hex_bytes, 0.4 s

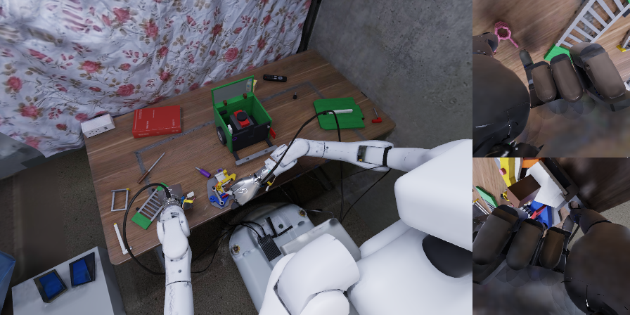R -1 955 344, -38 91 18, 85 27 45, 0, tips -53 -158 224, -56 -164 223, -25 -142 141, -5 -144 132, 11 -151 128. L -212 919 330, 6 100 -6, -72 9 69, 32, tips -72 143 216, -72 187 220, -35 149 126, -22 154 116, -3 163 109. Camera 963, 0 86 51, 100 0 0

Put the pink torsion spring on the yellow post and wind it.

800800800800800800FFF8008008008008008008008008008008008008008008007CE8087FC7E19D953A9FE800800800800800800800800800800800800800800800
